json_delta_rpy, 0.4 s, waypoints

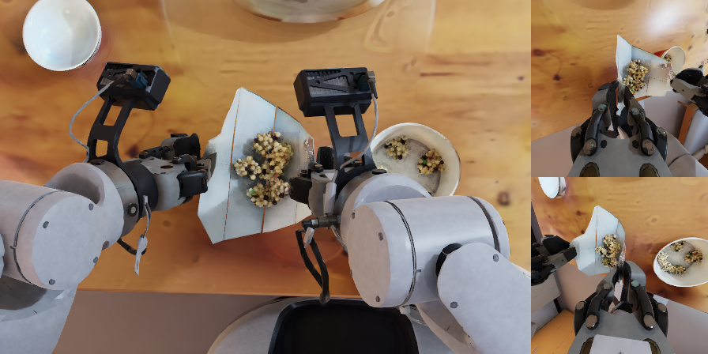R 348 43 171, 29 40 -87, 14 -92 -38, 8. L 355 168 169, 31 -37 -87, -13 -93 35, 8. Camera 303 3 874, 5 13 -99, 3 -99 -13

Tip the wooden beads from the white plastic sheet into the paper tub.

{"right": {"position": {"x": 21.9, "y": -83.1, "z": 20.0}, "rotation": {"roll": -1.5, "pitch": -3.2, "yaw": -3.8}, "grip": 0.00}, "left": {"position": {"x": 26.5, "y": -80.2, "z": 21.4}, "rotation": {"roll": -0.4, "pitch": -2.2, "yaw": -4.6}, "grip": 0.00}}
